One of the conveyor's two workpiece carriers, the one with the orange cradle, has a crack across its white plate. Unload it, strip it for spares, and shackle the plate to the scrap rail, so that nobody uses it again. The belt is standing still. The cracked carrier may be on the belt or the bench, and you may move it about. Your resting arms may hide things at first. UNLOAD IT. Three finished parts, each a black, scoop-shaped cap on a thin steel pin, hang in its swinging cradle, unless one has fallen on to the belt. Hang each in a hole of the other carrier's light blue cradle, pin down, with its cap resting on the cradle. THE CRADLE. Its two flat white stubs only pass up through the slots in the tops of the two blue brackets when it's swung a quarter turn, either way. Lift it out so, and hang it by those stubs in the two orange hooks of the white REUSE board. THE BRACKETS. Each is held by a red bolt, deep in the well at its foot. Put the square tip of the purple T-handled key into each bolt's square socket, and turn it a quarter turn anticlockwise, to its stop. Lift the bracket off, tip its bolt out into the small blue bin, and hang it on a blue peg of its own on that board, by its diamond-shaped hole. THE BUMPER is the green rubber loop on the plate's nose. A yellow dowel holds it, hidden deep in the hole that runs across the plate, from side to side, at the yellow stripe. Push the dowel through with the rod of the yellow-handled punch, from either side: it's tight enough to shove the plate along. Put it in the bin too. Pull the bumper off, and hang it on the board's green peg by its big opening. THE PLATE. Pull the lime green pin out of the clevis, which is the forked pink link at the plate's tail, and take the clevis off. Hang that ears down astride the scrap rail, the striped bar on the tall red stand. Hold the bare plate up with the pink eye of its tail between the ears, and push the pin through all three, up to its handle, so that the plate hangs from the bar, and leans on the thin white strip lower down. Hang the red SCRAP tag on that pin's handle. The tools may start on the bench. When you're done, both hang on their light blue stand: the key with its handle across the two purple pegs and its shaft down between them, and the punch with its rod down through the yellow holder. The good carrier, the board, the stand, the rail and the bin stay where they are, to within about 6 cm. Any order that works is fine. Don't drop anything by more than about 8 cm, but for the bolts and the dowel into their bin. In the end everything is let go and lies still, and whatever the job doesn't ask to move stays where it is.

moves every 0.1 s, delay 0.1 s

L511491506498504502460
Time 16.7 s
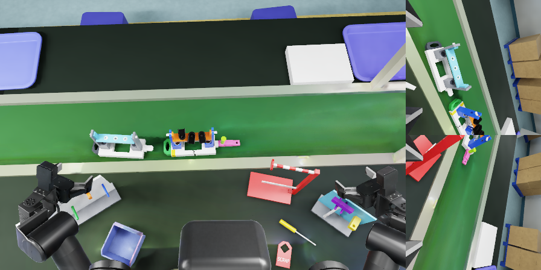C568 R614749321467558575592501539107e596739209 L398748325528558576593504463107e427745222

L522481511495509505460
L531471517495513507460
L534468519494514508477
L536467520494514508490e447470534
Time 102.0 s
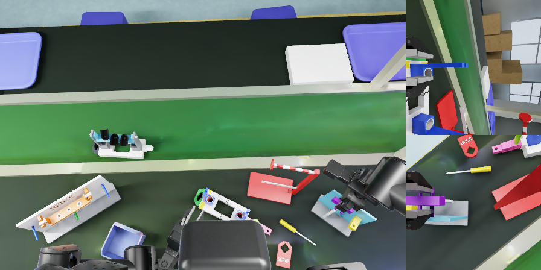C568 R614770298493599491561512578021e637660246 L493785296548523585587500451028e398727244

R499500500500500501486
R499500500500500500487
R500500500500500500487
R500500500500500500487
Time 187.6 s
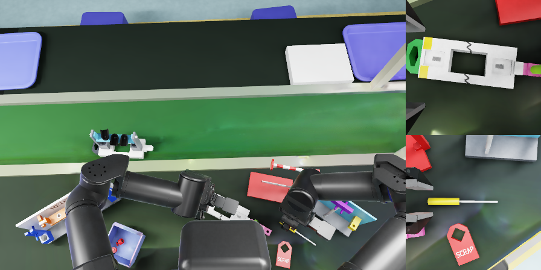C568 R575796287509599494443500418036e617678285 L501800304512599501464505407098e427704297

L507502506499505502500
L506501505499504501500
L504501505500503501500
L504502504500504502500
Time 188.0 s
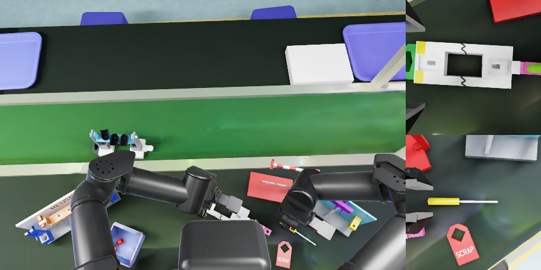C568 R575796287509599494443500418036e617678285 L504801306510599498459502409098e432702299

L505502503499504502500
L505501504499503501500
L503500504
L501500502
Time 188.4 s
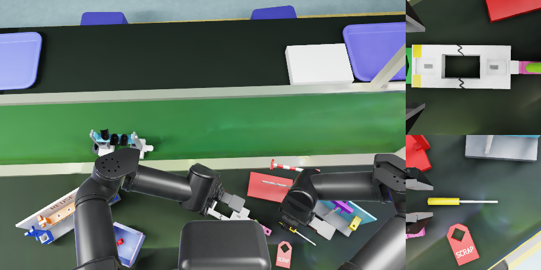C568 R575796287509599494443500418036e617678285 L505802307508600496455500411098e435701301

hold
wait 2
L501515500
L502527499
L500522495
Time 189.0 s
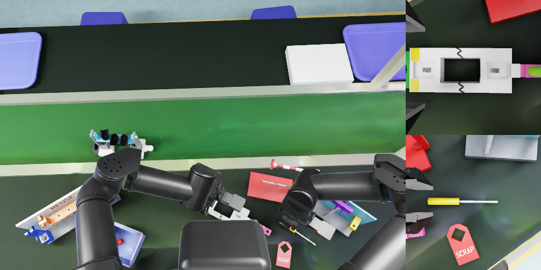C568 R575796287509599494443500418036e617678285 L506805308508600497454501411098e436702300

L501518495
L503519499
L501518498
L501511497
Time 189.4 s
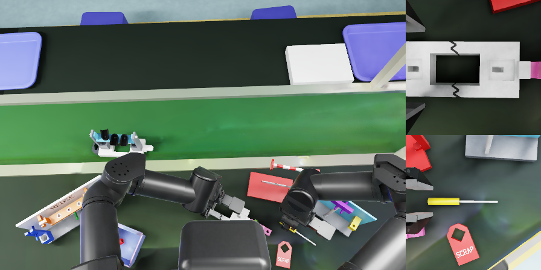C568 R575796287509599494443500418036e617678285 L506813307508600496454500411098e438707299

L501506498e498510495
L501503499e497508496
L500502498
L499501500500500500460
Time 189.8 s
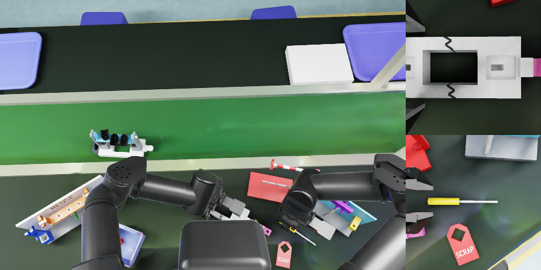C568 R575796287509599494443500418036e617678285 L507815306508600496454500411098e439710297

L499500500500500500460
L499500500500500500460
L500500500500500500460
L500500500500500500460
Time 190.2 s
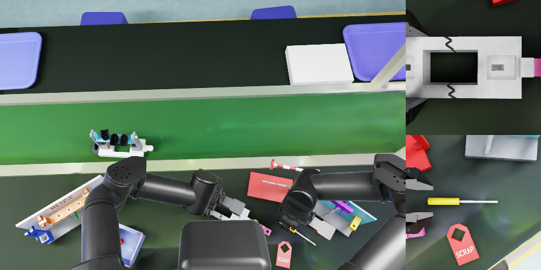C568 R575796287509599494443500418036e617678285 L507815307508600496454500411080e438710297

L500500500500500500460
L500489500
L500478500
L502482502
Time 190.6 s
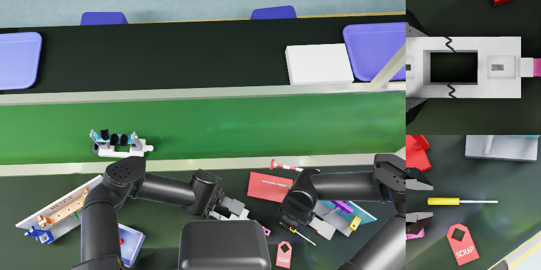C568 R575796287509599494443500418036e617678285 L505813306507600495454499411080e438709297

L505491504
L503497502
L503497501
L503497501
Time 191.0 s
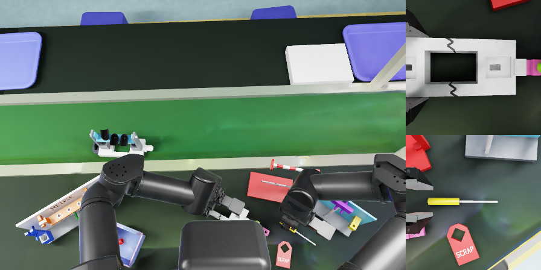C568 R575796287509599494443500418036e617678285 L506811306507600496454499411080e437707298

L503497501
L503498501
L502499501
hold
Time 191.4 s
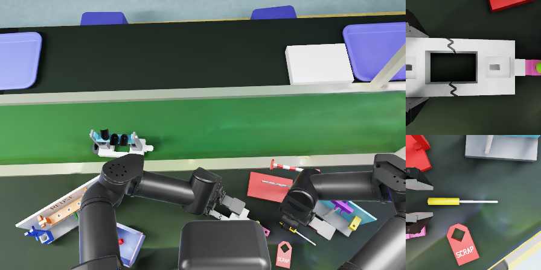C568 R575796287509599494443500418036e617678285 L506810306507600496454500411080e437707298

hold
L501502498500507500490
L502505495500514500490
L501507493500518500490
L499507493500519501490
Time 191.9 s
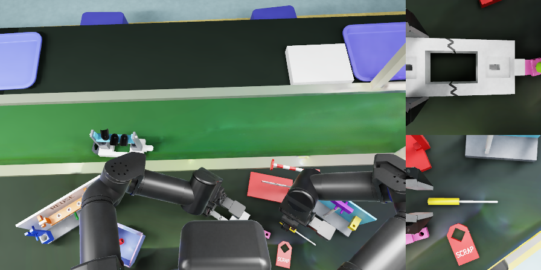C568 R575796287509599494443500418036e617678285 L508811305508600495442500418080e438705299

L497506494500519502490
L498504494501519501490e502499501
L498503494501519501490e500501500
L499504491499518501490
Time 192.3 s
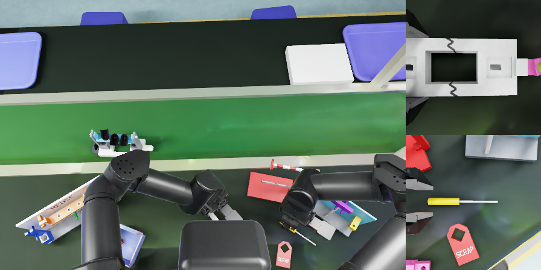C568 R575796287509599494443500418036e617678285 L509812303506600494421501438080e440703301

L499504492500518501490
L500502495501518501490
L498502494500519501490e502501500
L499503494500519501490e500505498
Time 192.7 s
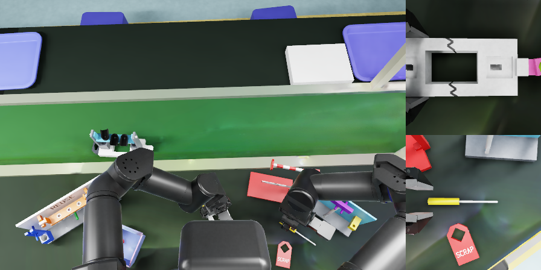C568 R575796287509599494443500418036e617678285 L510812300504600492407501462080e443701302

L500504492500517500490
L500503492500518500490
L500502493500519501490
L500502495500518501490e503506498
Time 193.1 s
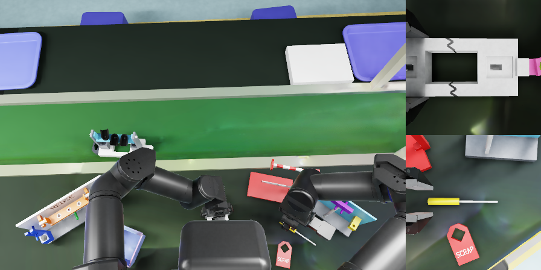C568 R575796287509599494443500418036e617678285 L510813296502600491401501489080e444701302

L500503495501518501490e500510496
L500504492499516500490
L499503494499510501490
L499504498500507501490e499509496
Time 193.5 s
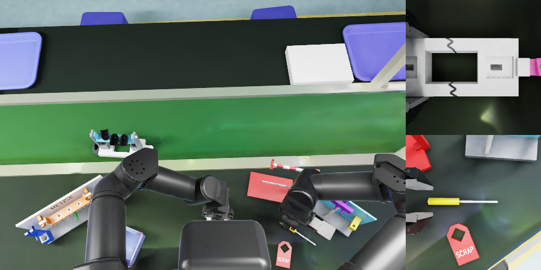C568 R575796287509599494443500418036e617678285 L511813294500600491401501514080e446703302

L499505498501507500490e497513494
L499507495499506500490
L499507494499507501490
L499506497500505501490e499511495
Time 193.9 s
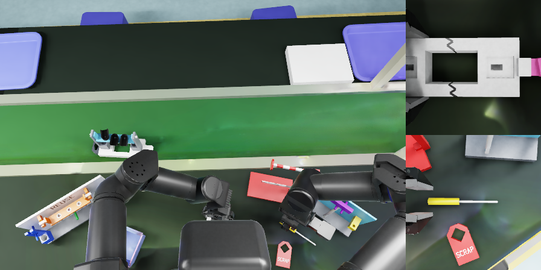C568 R575796287509599494443500418036e617678285 L512814293499600491403501524080e446705301

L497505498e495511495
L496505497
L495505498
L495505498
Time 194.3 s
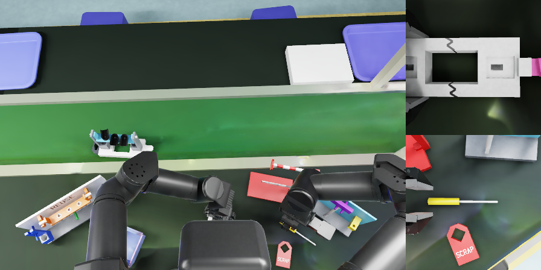C568 R575796287509599494443500418036e616679285 L513814294499600492404501528080e447707300

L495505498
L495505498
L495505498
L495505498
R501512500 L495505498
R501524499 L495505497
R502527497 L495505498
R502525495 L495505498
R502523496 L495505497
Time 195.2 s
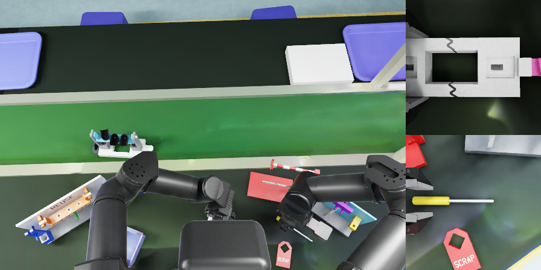C568 R575804288509599495443501418036e614683286 L513814294499600492404501528080e447707300

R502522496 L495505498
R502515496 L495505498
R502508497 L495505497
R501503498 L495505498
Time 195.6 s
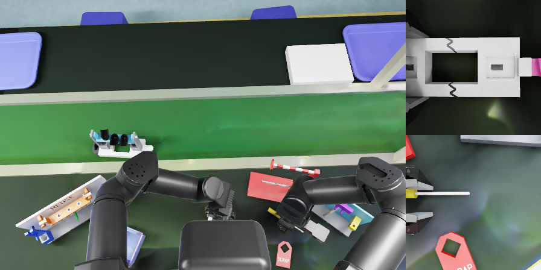C568 R576812287509599494443500418036e612688287 L513814294499600492404501528080e447707300

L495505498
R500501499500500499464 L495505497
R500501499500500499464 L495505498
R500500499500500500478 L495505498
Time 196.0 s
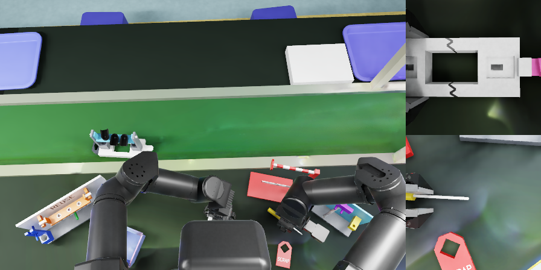C568 R576812287509599494443500418014e612688287 L513814294499600492404501528080e447707300

L495505497
L495505498
L495505498
R500490500 L495505497
R500479500 L495505498
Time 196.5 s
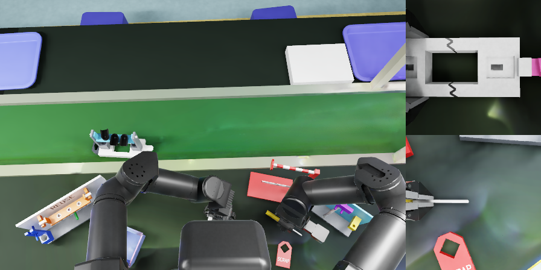C568 R576812286509599494443500418005e612688287 L513814294499600492404501528080e447707300

R501474503 L495505498
R500473504 L495505497
R500484503 L495505498
R499495503 L495505498
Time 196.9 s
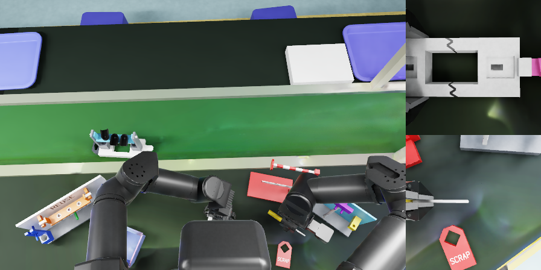C568 R576802286509599493443500418005e615683286 L513814294499600492404501528080e447707300

R500499502 L495505497
L495505498
L495505498
L495505497
L495505498
L495505498
L495505497
L495505498
R494502499501501502497e502504498 L495505498
R478505497504506506497e507513491 L495505497
R462508494508512511497e513524481 L495505498
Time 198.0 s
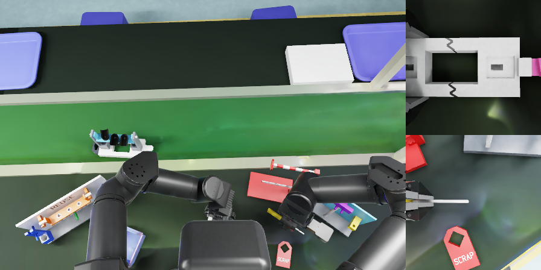C568 R574802287507600496441501419005e617683284 L513814294499600492404501528080e447707300

R457506493510519513497e518531471 L495505498
R466501495510524511497e520531463 L495505497
R481497498510527507497e520527460 L495505498
R497495500509526503497e517519462 L495505498
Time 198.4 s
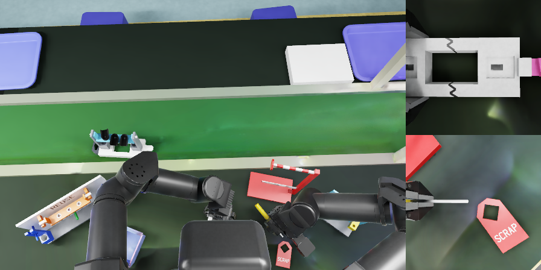C568 R559802289494598517417504444005e624694271 L513814294499600492404501528080e447707300

R507494498505522501497e514512468 L495505497
R508496497502514500497e509506479 L495505498
R503500497501505500497e503502491 L495505498
R500501497 L495505497
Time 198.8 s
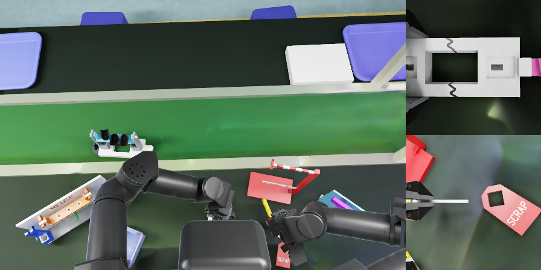C568 R561800289498597524407507463005e629698262 L513814294499600492404501528080e447707300

R500501498 L495505498
R500501498 L495505498
R500501498 L495505497
R500501498 L495505498
L495505498
L495505497
L495505498
R498500500500502501497e500502499 L495505498
R493500503500508503497e499505497 L495505497
R487499507501515505497e499510494 L495505498
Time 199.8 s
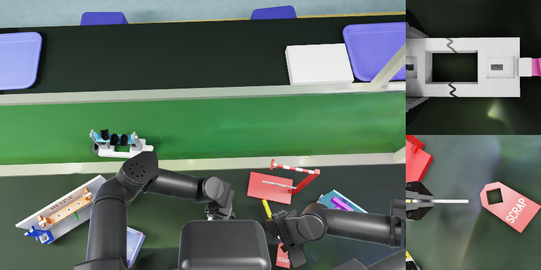C568 R560801289497597523406505466005e629699261 L513814294499600492404501528080e447707300

R485499510501521507497e498515490 L495505498
R487500509500527508497e498517487 L495505497
R494502508498532506497e498519484 L495505498
R502504504496534505497e497519481 L495505498
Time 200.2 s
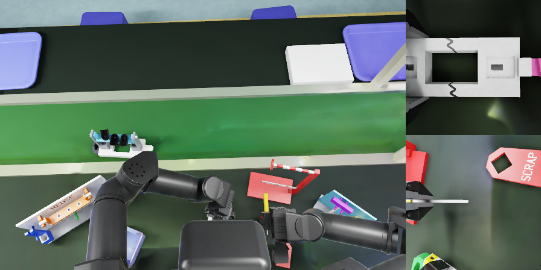C568 R556800294497597526400497501005e628704257 L513814294499600492404501528080e447707300

R509506500495535504497e498517478 L495505497
R517508494494535502497e499515477 L495505498
R520509490493532501497e499513478 L495505498
R520509487493527500497e499510481 L495505497
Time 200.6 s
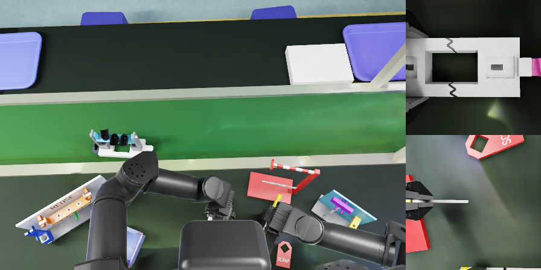C568 R563802293506598517417495555005e628711248 L513814294499600492404501528080e447707300

R516507488494521500497e499507485 L495505498
R509505491496512500497e499504491 L495505498
R503502497498504500497e499502496 L495505497
L495505498
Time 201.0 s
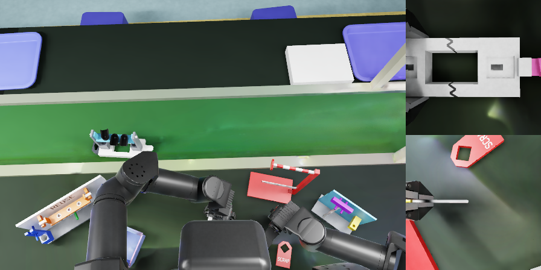C568 R567804290509599510429499570005e628713243 L513814294499600492404501528080e447707300

L495505498
L495505497
L495505498
L495505498
L495505497
L495505498
L495505498
R496500502501503501497e498504498 L495505497
R487499507502510504497e492514495 L495505498
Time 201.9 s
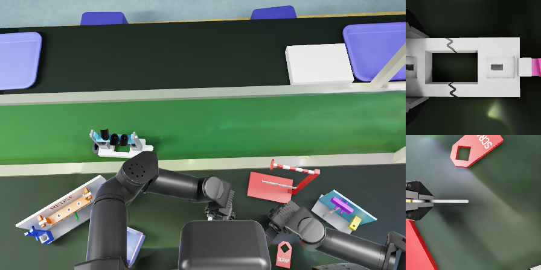C568 R567804291508599510430499571005e627714243 L513814294499600492404501528080e447707300

R477499512503519508497e484525489 L495505498
R474499513502528510497e476534481 L495505497
R479501508500536512497e470538472 L495505498
R489505499497541512497e467536464 L495505498
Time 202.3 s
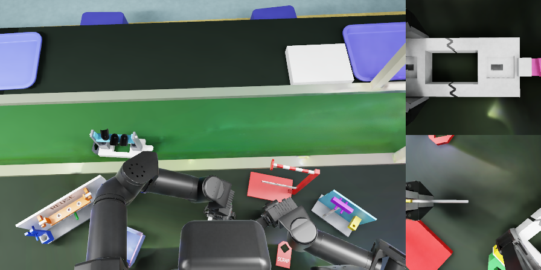C568 R559803296501599512457490590005e620724237 L513814294499600492404501528080e447707300

R502510488493543510497e466530459 L495505497
R510512480492540509497e468522459 L495505498
R514512477492532506497e475513464 L495505498
R511509482494520503497e484507477 L495505497
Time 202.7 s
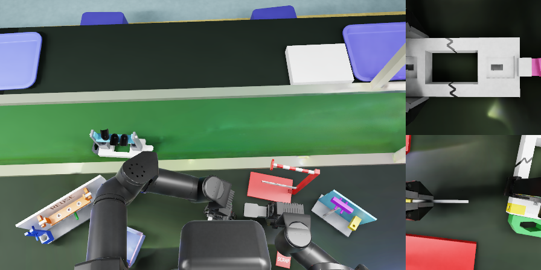C568 R560807292492600505515496599005e608735223 L513814294499600492404501528080e447707300

R505504492498508501497e493502491 L495505498
R501500498 L495505498
L495505497
L495505498
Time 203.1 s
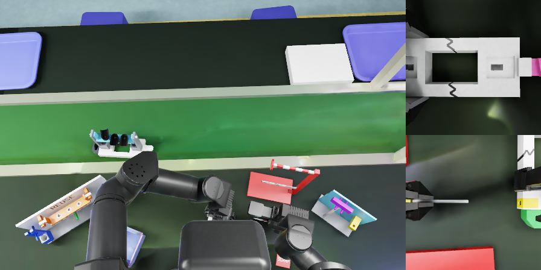C568 R562808288491600502527500596005e604736218 L513814294499600492404501528080e447707300

L495505498
L495505497
L495505498
L495505498
L495505497
R501506500 L495505498
R501511500500500501497 L495505498
R501511499 L495505497
R502507500 L495505498
